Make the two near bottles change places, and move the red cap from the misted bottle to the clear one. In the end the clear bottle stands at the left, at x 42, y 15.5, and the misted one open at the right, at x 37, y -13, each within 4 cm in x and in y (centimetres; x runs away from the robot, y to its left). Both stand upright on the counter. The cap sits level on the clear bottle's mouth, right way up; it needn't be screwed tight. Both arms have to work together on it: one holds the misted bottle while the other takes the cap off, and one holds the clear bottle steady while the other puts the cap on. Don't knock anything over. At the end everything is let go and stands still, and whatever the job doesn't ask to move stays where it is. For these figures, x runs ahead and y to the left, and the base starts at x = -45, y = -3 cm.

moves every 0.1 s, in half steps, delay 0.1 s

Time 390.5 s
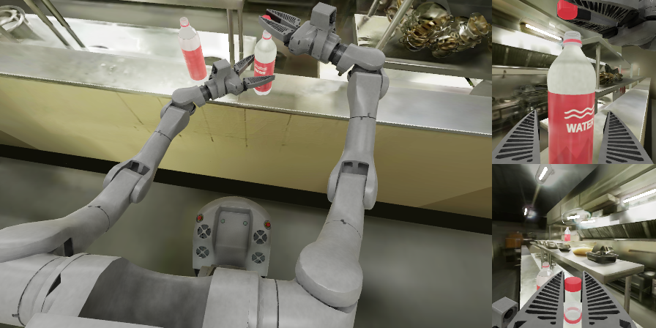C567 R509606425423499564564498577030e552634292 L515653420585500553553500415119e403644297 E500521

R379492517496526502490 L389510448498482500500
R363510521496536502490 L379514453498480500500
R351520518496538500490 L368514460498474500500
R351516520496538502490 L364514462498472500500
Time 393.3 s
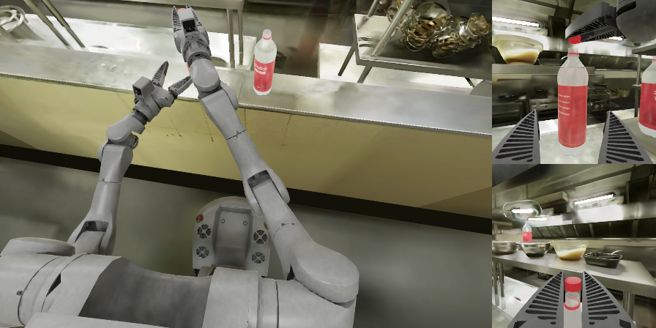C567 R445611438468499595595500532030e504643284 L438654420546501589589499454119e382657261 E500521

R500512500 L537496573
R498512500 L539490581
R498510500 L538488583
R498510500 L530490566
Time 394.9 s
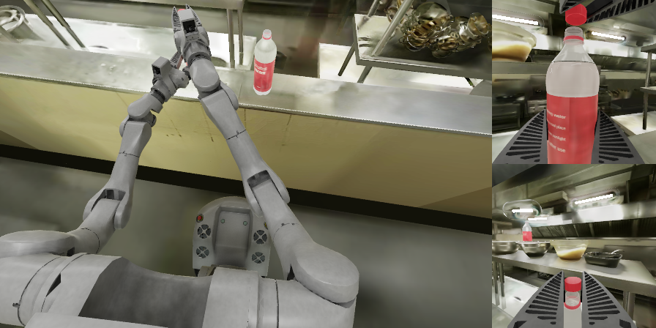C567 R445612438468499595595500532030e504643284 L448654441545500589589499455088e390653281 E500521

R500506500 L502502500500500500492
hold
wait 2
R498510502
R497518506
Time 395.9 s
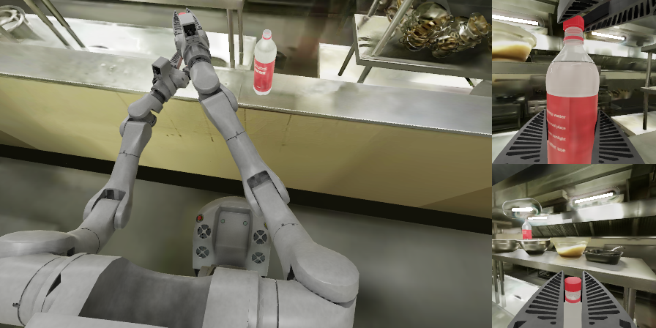C567 R445616439468500595595500532030e504643284 L448654441545500589589499455088e390653281 E500521

R500520500e520506504
R502514502
R500518502
R498524502
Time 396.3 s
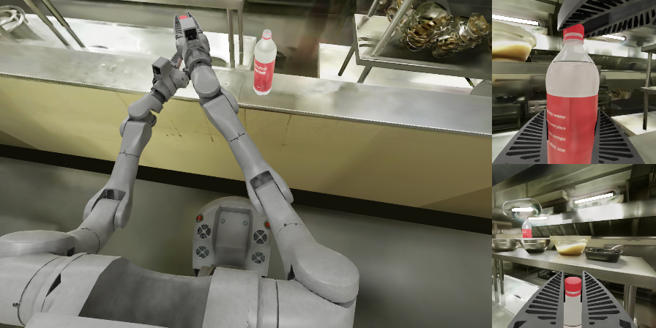C567 R445618439468499595595500532030e506644284 L448654441545500589589499455088e390653281 E500521

R500522500
R500520500
R500520500
R500520500
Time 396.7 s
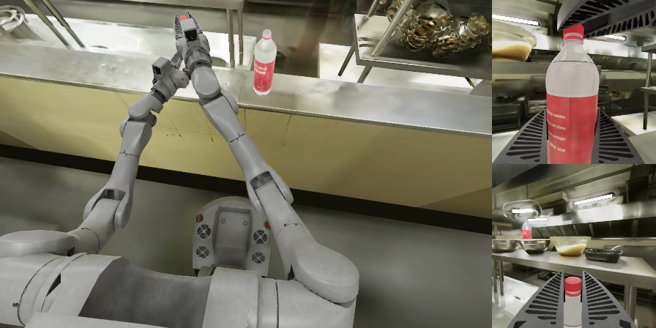C567 R445618439468498595595500532030e506644284 L448654441545500589589499455088e390653281 E500521

R500520500
R500520500
R500520500
R500520500
R500520500
R500520500
R500520500
R500520500
R500520500
R500514500498502498540 L500500500500500500533
R500506500498502498540 L500500500500500500533
R500502500498500500536 L498500500500500500522
R498496500500500500515
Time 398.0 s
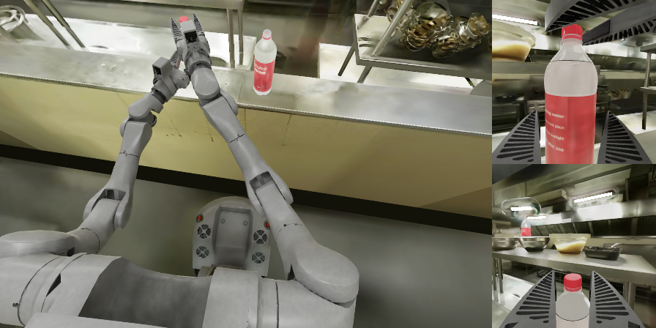C567 R445620439468500595595500532071e506645283 L448654441546500589589499454118e389653280 E500521

R505492484500500500507 L491498489
R511488469 L482496476
R527486443 L465498449
R537484422498504500500 L455500428
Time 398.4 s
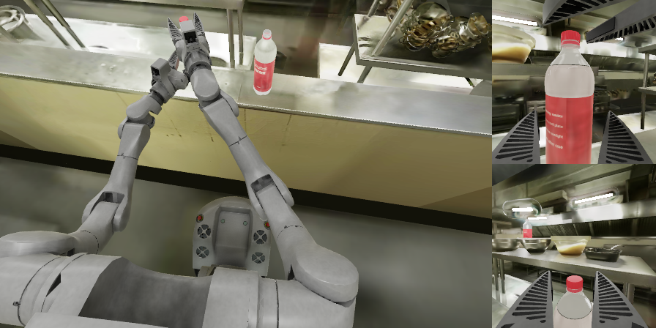C567 R446616433468499595595500532076e508648280 L446652436546500589589499454119e387654275 E500521

R560482410498514500500 L444504417
R578480407500520500500e512544437 L436504413
R582482412500522500500e507536439 L431504422
R575484419498522500500 L430506432
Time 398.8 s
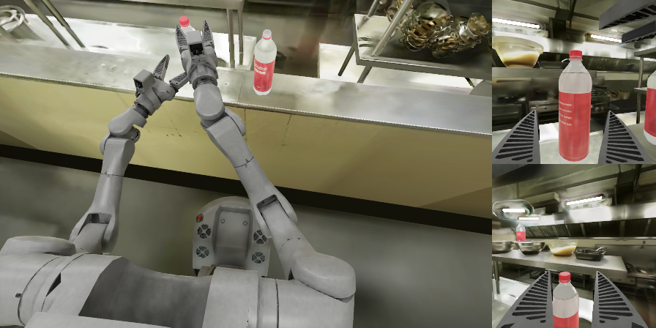C567 R460611415479499598598500521076e510655270 L434651420546499589589499454119e380657260 E500521

R557488439498518500500 L445506451
R536492457500512500500 L461506467
R518496480 L480504484
R507500493 L489502495
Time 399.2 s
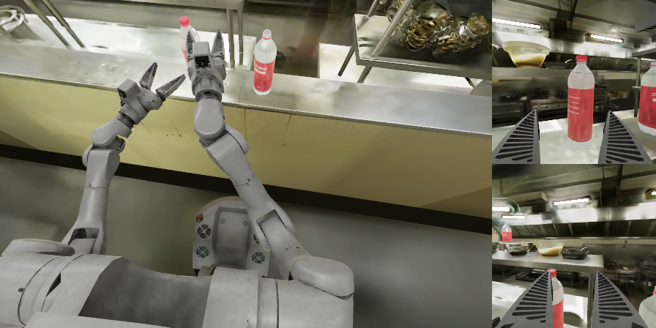C567 R468609406488500599599500512076e509658263 L426651413546500589589499454119e376656252 E500521

R504500500 L496500498
R504500500 L496500500
R504500502 L494500501
R504500502 L494498501
L494498501
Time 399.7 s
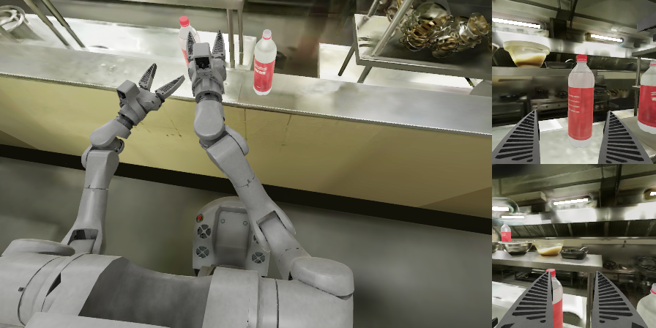C567 R468609406488500599599500512076e509659263 L427652413546500589589499454119e376656251 E500521

L494498501
L494500501
L494500501
L496500500
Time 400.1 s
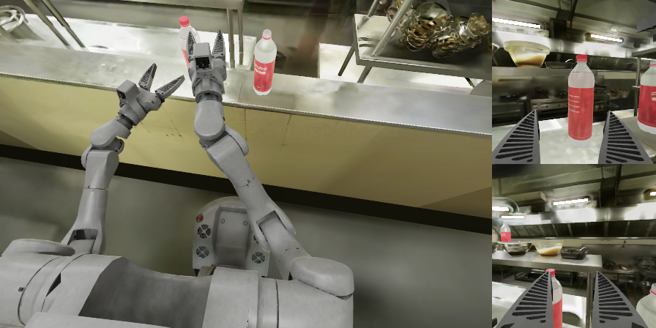C567 R468609406489500599599500511076e509659263 L426652413546500589589499454119e376656251 E500521

L496498500
L494498501
L494498501
L496500502
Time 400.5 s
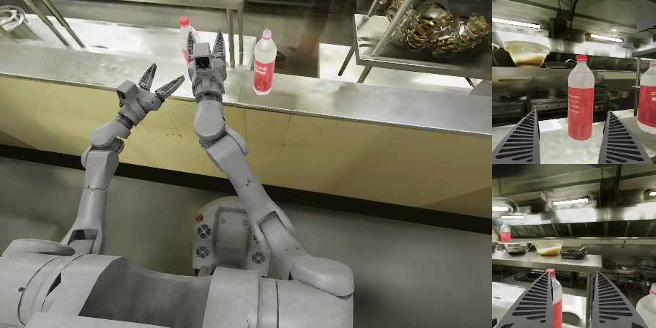C567 R468609406489500599599500511076e509659263 L426651413546500589589499454119e376656251 E500521

hold
L496500500
L496500500
L496500502
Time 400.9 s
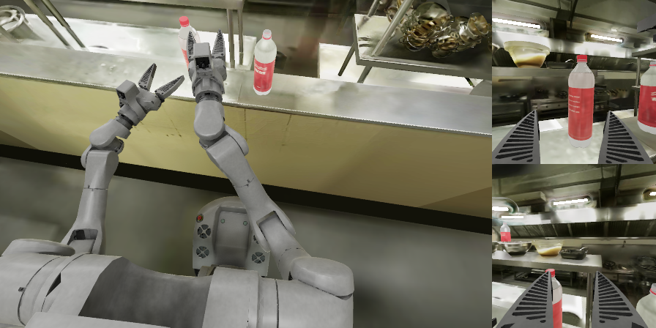C567 R468609406489500599599500511076e509659263 L426651413546500589589499454119e376656251 E500521

L496500502
done
